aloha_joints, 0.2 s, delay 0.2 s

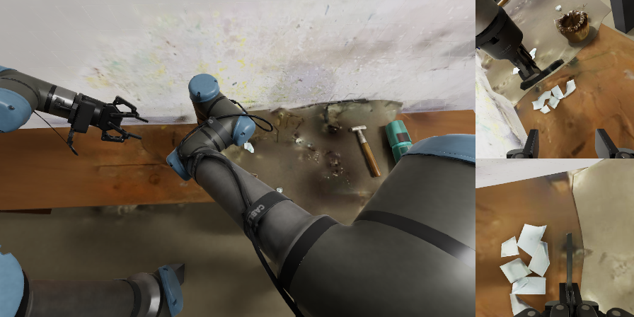R joints -47 -120 -95 -56 92 48, 551 33 48, 0 0 -100, -10 -99 0, 5. L joints -62 -106 -99 -94 52 168, 546 259 181, -6 -73 -68, -78 46 -43, 55. Camera 240 -38 736, 33 -2 -95, -4 -100 1
[-1.074, -1.852, -1.720, -1.638, 0.905, 2.939, 0.63, -0.826, -2.087, -1.654, -0.978, 1.599, 0.843, 0.05]

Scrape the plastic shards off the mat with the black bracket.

[-1.074, -1.852, -1.720, -1.638, 0.905, 2.939, 0.64, -0.838, -2.069, -1.656, -0.992, 1.599, 0.826, 0.00]
